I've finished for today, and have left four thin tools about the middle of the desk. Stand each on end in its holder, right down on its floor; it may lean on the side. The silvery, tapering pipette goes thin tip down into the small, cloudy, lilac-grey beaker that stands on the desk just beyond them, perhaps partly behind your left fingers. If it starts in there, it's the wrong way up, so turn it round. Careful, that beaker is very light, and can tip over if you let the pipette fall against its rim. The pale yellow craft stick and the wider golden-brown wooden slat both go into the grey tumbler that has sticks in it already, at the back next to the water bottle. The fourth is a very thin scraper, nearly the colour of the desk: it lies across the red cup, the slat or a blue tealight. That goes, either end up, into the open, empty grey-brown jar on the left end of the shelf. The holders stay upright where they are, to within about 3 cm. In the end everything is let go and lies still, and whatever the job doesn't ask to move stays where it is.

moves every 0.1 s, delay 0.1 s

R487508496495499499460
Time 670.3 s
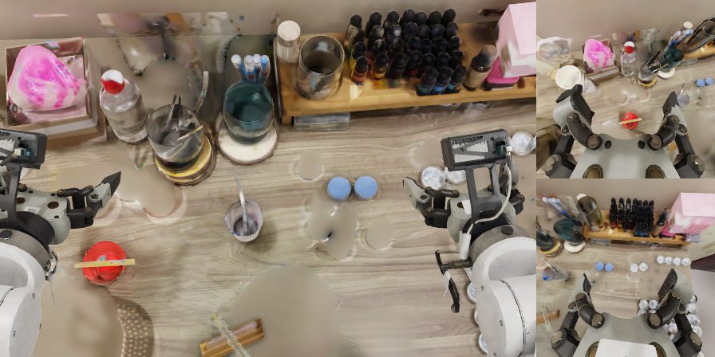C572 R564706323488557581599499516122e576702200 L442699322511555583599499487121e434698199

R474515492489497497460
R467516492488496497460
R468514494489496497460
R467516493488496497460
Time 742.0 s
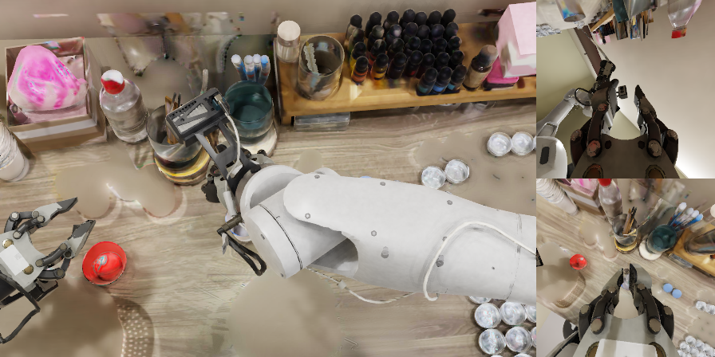C572 R488710326460576551582504557009e588649272 L447705309574512566437479575024e379659201

R497506501498498495500
R498506502498499496500
R499502502
hold
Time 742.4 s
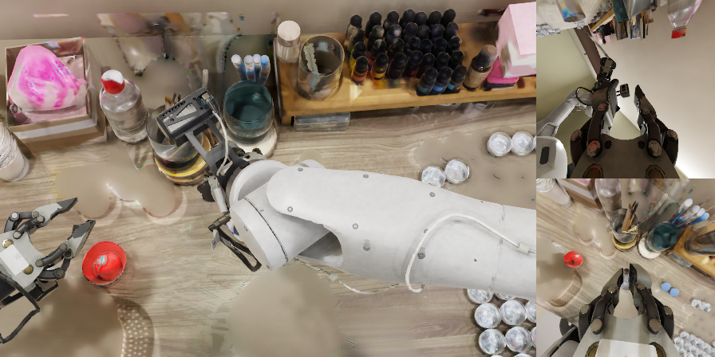C572 R487712326464580548581501559009e585647273 L447705309574512566437479575024e379659201

hold
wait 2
R501515498
R503528495
R505534492
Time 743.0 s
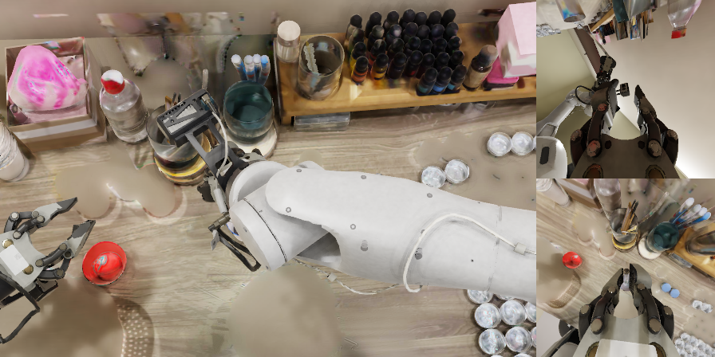C572 R487715326464580549581501559009e584648273 L447705309574512566437479575024e379659201

R504521496
R504517498
R503516499
R504517497
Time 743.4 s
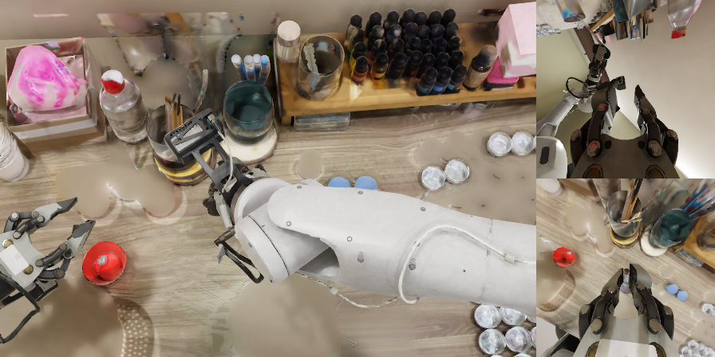C572 R488724324464580548581501559009e584653272 L447705309574512566437479575024e379659201

R503513498
R503511499
R502509499e501510496
R502508499e501510496
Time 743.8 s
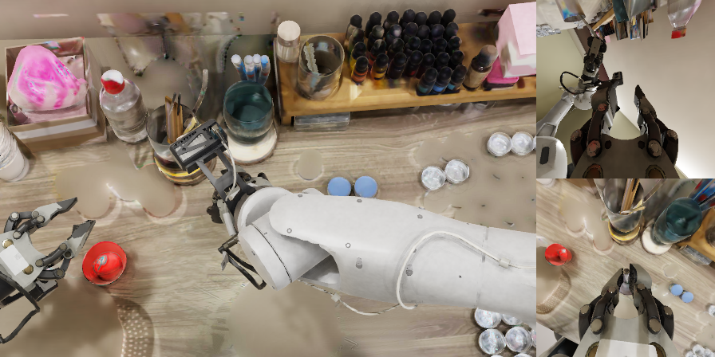C572 R489729323464580548581501559009e584656271 L447705309574512566437479575024e379659201

R502508498
R503508499
R502507500
R502505500
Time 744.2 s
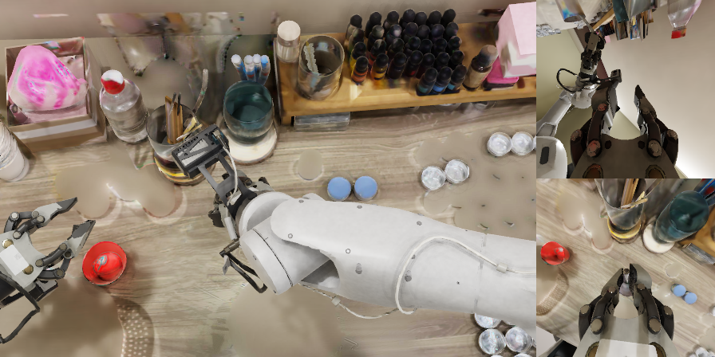C572 R489731322464580548581501559009e584658270 L447705309574512566437479575024e379659201

R501502500
hold
hold
R501501501501500500514
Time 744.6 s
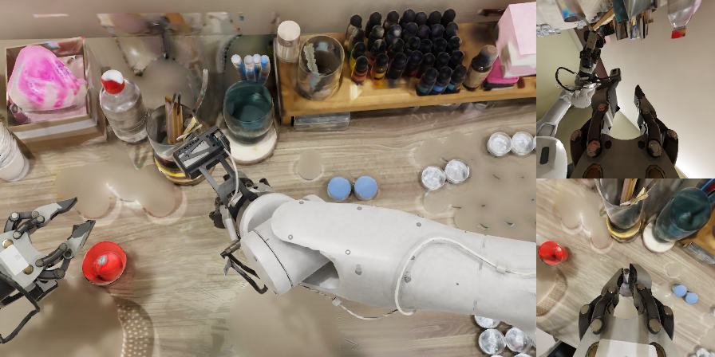C572 R490732322464580548581501559009e584659270 L447705309574512566437479575024e379659201

R501500501500500499509
R501501500500500499505
hold
hold
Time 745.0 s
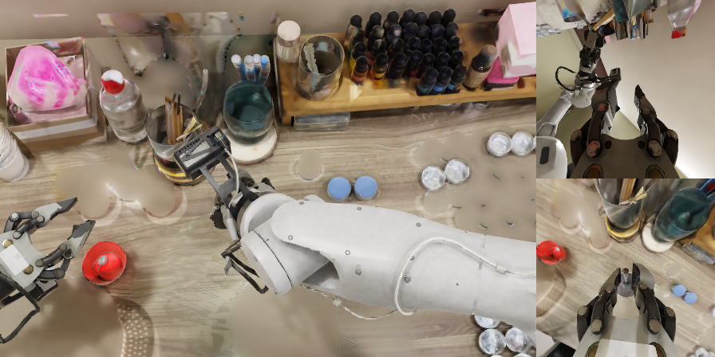C572 R490733323465580549581500559019e585658270 L447705309574512566437479575024e379659201

hold
R505477491
R511456483
R508466491
R504488499
R502500500
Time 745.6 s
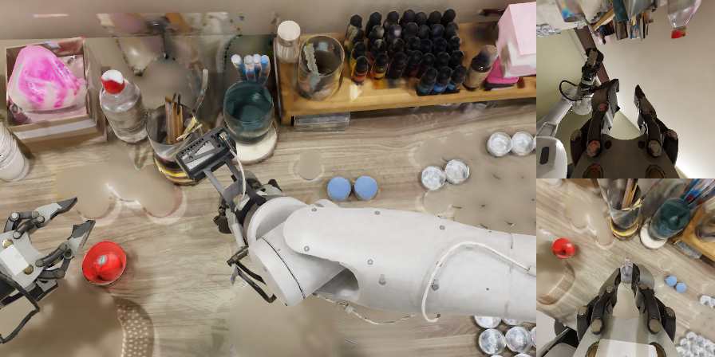C572 R492721319465580549581500559019e590653270 L447705309574512566437479575024e379659201

hold
hold
R510485492499500500540
R520471485499500500540
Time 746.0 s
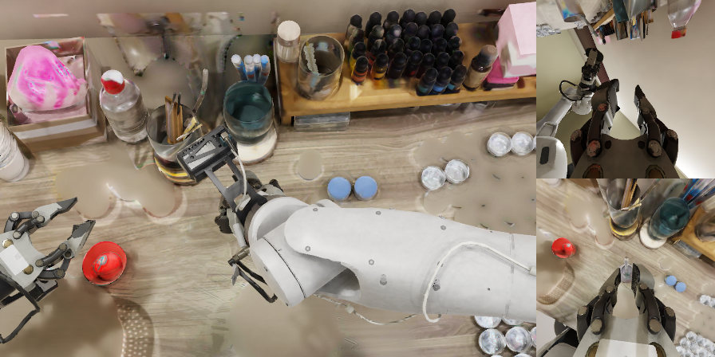C572 R493721318465580548581500559025e591653269 L447705309574512566437479575024e379659201

R527466483501500501529
R530470480501500501510
R530480478
R527486481
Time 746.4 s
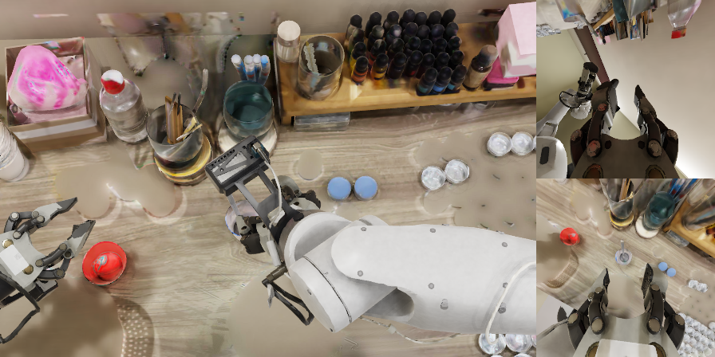C572 R503709310464580548580500559059e602647265 L447705309574512566437479575024e379659201

R524491484e523501482
R514495492e513504488
R511500492
R512501491
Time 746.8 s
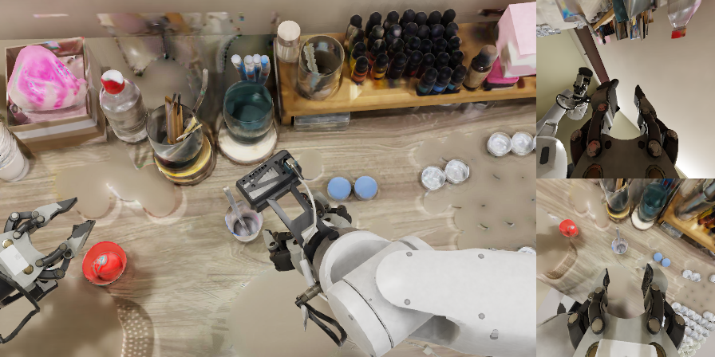C572 R511706304464580549581500559060e611646259 L447705309574512566437479575024e379659201

R512501491
R510500493
R508500494
R507501495
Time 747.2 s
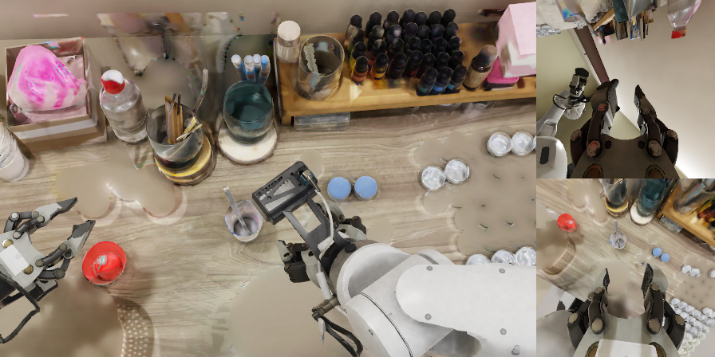C572 R515706301464580548581500559060e614645256 L447705309574512566437479575024e379659201

R506501495
R506501495
R506500496e505506493
R505500497e504506494
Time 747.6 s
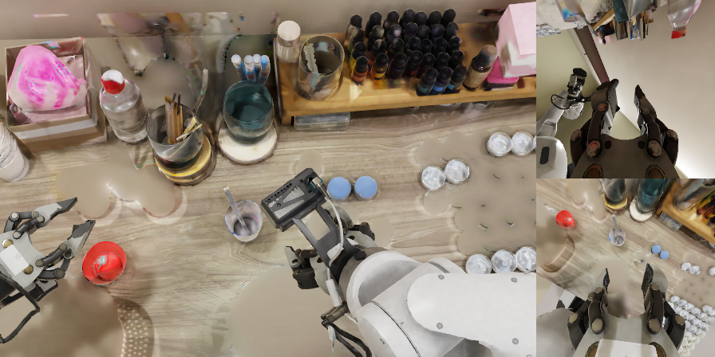C572 R517706300464580549581500559060e617645254 L447705309574512566437479575024e379659201

R502501497
hold
hold
hold
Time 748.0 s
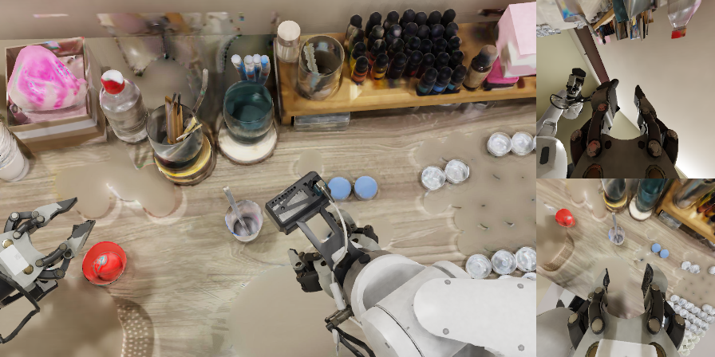C572 R518707299464580548581500559060e618647252 L447705309574512566437479575024e379659201

hold
hold
hold
hold
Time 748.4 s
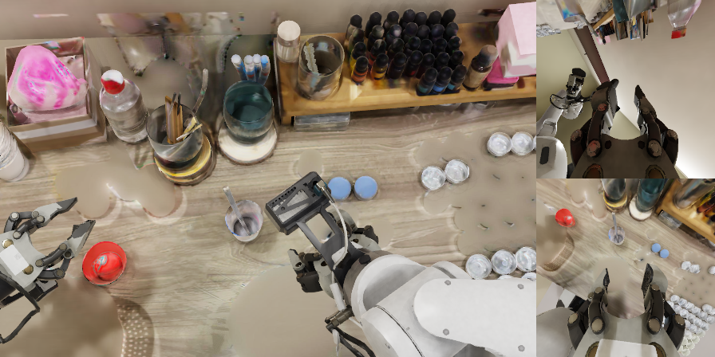C572 R518707299464580548581500559060e618647252 L447705309574512566437479575024e379659201

hold
hold
hold
hold
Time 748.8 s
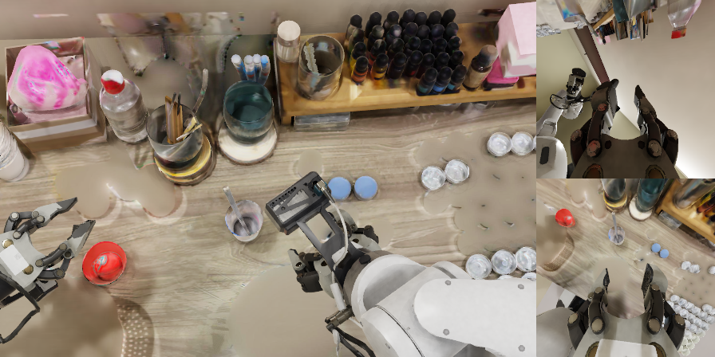C572 R518707299464580549581500559060e618647252 L447705309574512566437479575024e379659201

hold
hold
hold
hold
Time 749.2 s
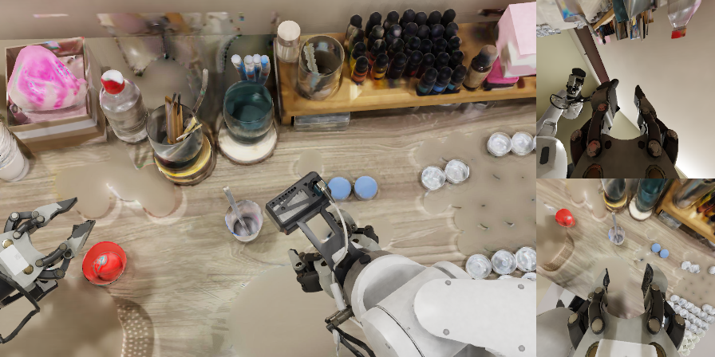C572 R518707299464580549581500559060e618647252 L447705309574512566437479575024e379659201

done
